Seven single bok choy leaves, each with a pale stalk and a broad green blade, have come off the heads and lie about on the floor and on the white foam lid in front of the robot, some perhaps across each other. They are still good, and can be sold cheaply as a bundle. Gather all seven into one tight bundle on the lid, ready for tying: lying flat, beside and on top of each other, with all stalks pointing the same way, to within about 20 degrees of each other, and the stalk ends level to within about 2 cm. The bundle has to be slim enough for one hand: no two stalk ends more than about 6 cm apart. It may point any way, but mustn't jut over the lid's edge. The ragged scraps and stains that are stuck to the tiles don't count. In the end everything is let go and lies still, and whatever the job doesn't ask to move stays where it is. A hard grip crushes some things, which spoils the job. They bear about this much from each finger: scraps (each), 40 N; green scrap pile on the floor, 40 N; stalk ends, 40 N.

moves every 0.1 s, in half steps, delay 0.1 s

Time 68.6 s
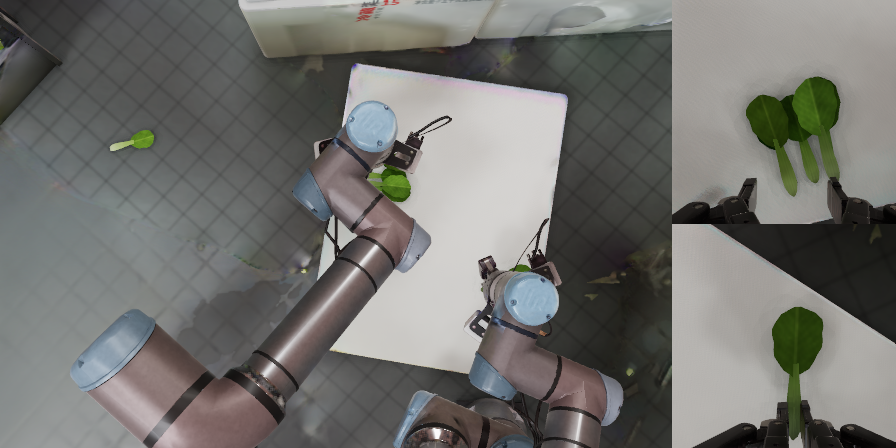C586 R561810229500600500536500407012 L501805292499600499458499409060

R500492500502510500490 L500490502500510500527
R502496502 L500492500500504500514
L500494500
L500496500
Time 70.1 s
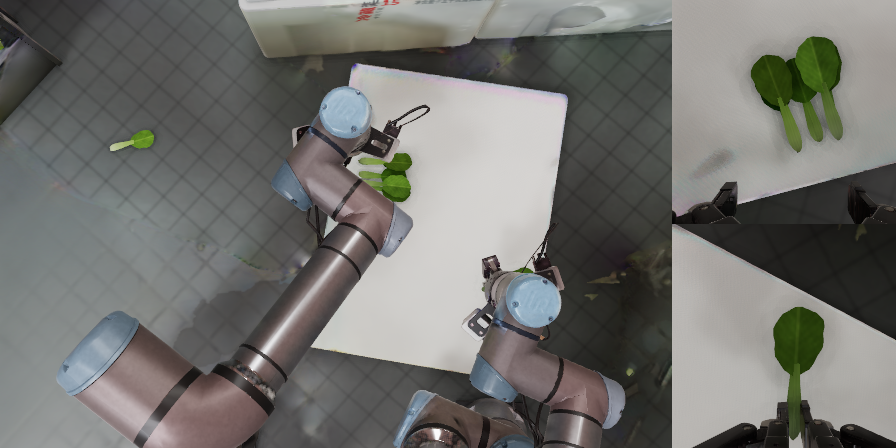C586 R561809229500600501532501405012 L483805301500600500463500407088

L295532566500470500500
L221540570500460500500
L283532547500468500500
L205542542498458500500
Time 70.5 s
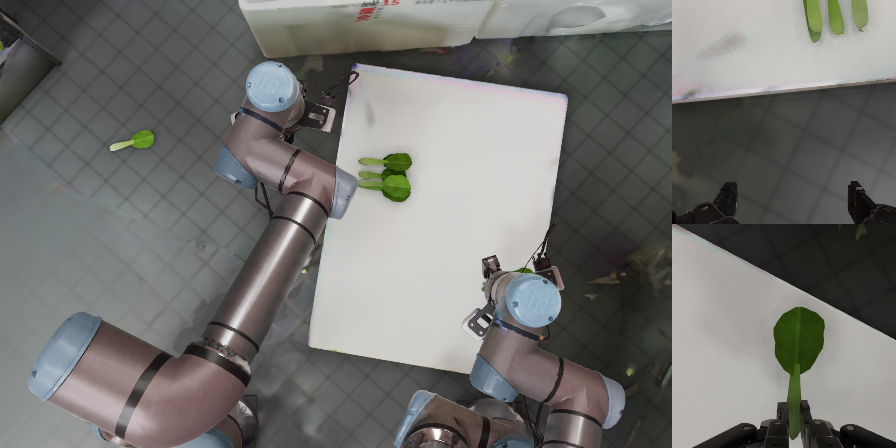C586 R561809229500600501532501405012 L455808310500600500478500403088

L271534526498466500500
L200542514498456500500
L267534504500466500500
L208540484500458500500
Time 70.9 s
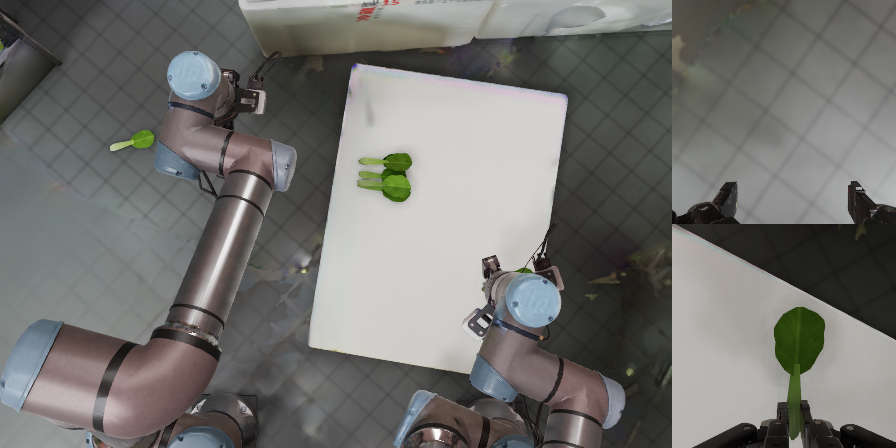C586 R561809229500600501532501405012 L423812314500600500494500400088

L279532483500468500500
L236538461498462500500
L302530467498472500500
L278532448498468500500
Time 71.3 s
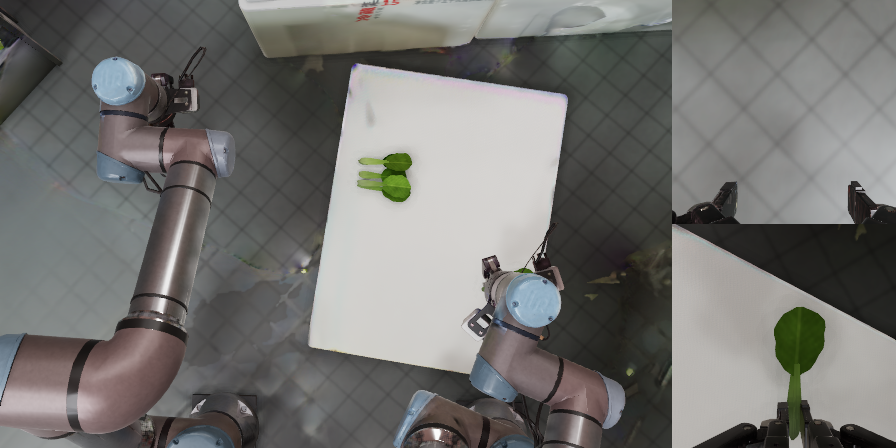C586 R561809229500600501532501405012 L393816311500600500509500400088

L284532441500470500500
L314528444500474500500
L365522456500480500500
L418516471500488500500
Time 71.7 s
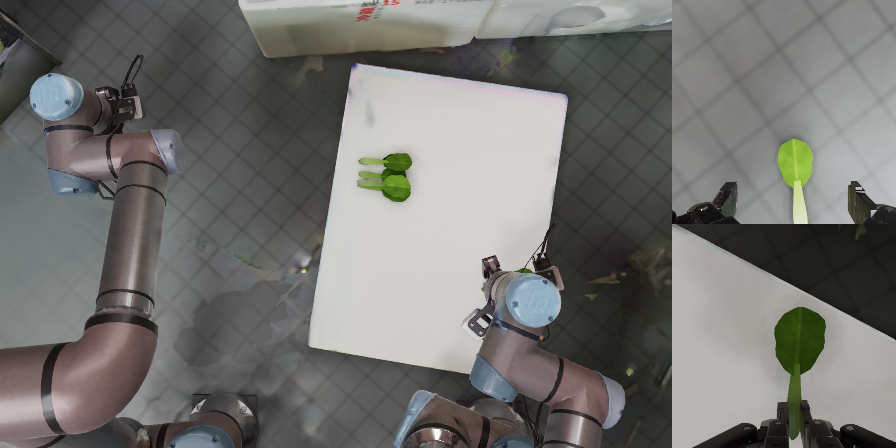C586 R561809229500600501532501405012 L370818305500600500521500402088

L457512482498494500500
L479508490
L491508493
L494506495
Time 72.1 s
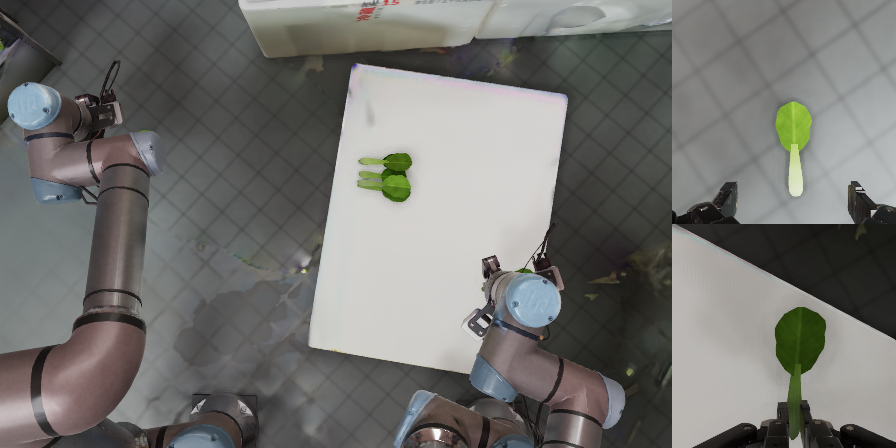C586 R561809229500600501532501405012 L365819303500600500524500403088

L498504498
hold
hold
hold
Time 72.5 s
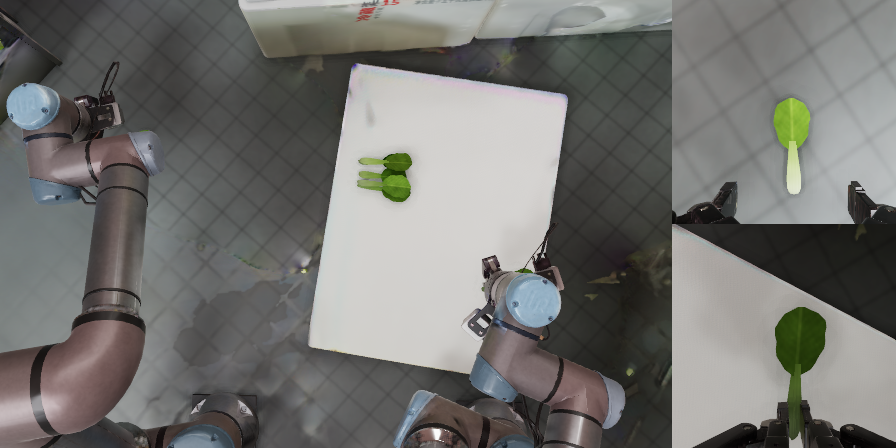C586 R561809229500600501532501405012 L364820303500600499524499403088

hold
R497496506
R490486525500504500490
R477474554500508500490
R460462591498514500490
R437452627498520500490
R408450659498524500490
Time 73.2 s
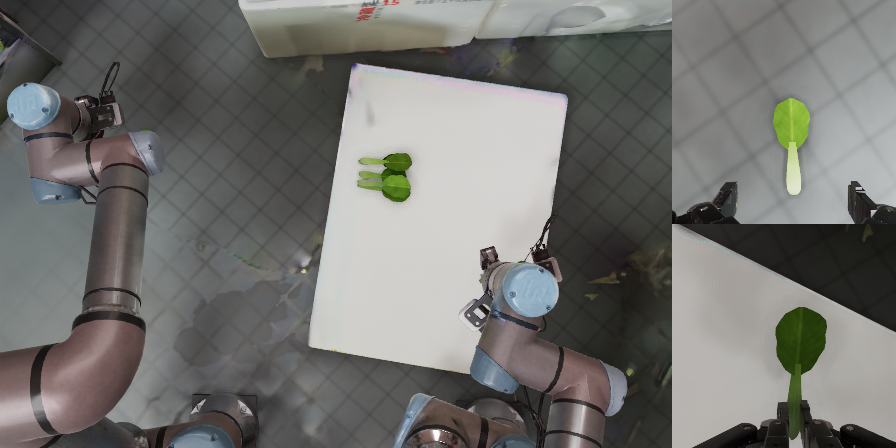C586 R558805237500600501528501404012 L364820303500600499523499403088

R375452684500528500490
R340462697500530500490
R366474653500524500490
R340486651500526500490
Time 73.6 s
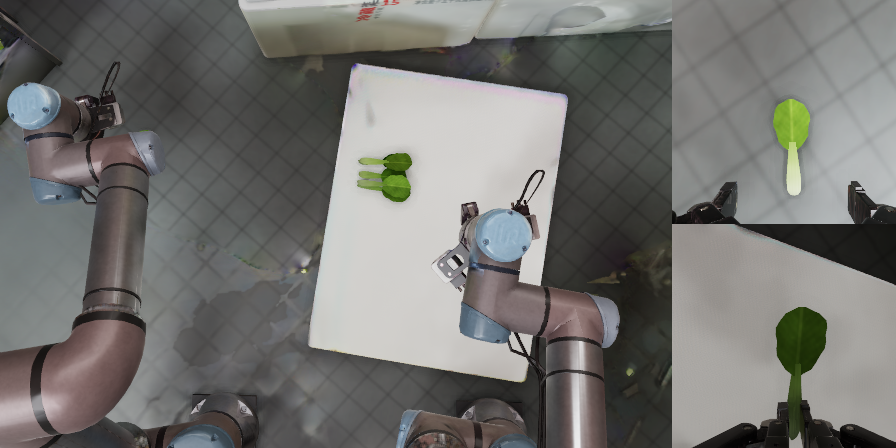C586 R544799259500600501517501401012 L364820303500600499523499403088

R319500645500526500490
R291510642500528500490
R328512609500522500490
R321520595498520500490
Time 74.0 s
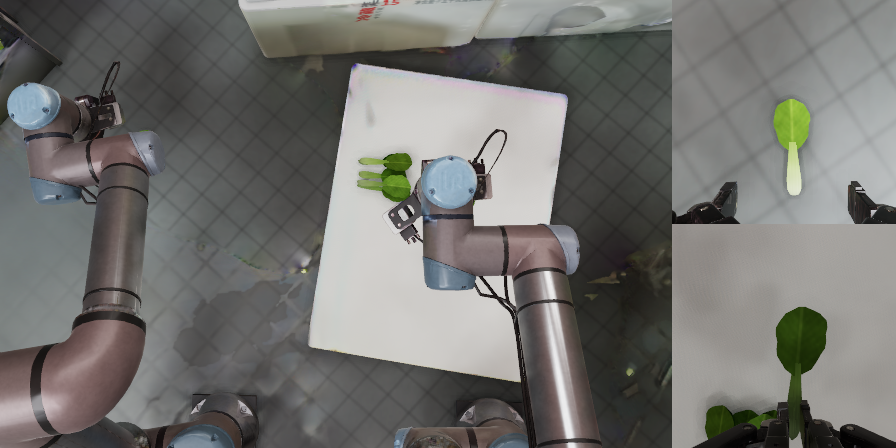C586 R522799276500600501506501400012 L364820303500600499523499403088

R327526577498518500490
R336528564498516500490
R365526548500514500490
R407520530500510500490
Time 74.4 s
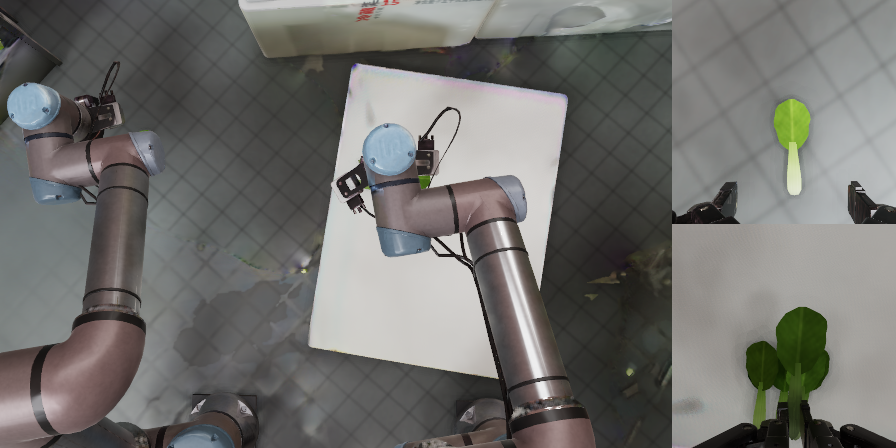C586 R503801285500600500499500400012 L364820303500600499523499403088

R444514517
R471508508
R486506503
R492504501
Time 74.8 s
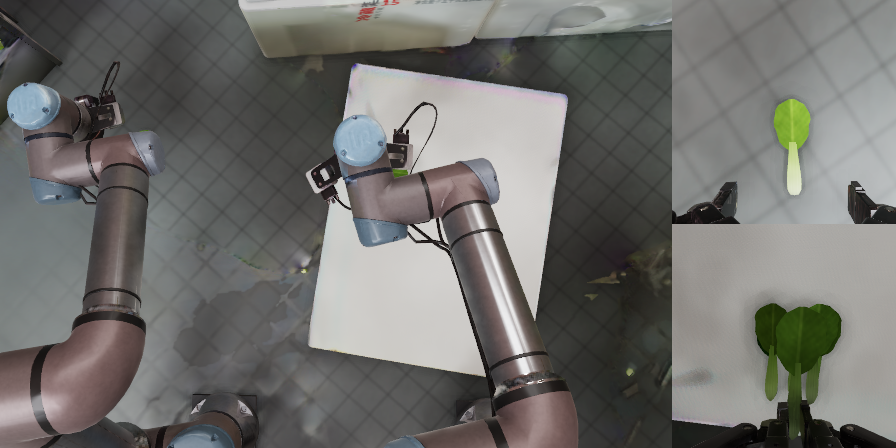C586 R496803287500600501496501400012 L364820303500600499523499403088

R496502500
hold
hold
hold
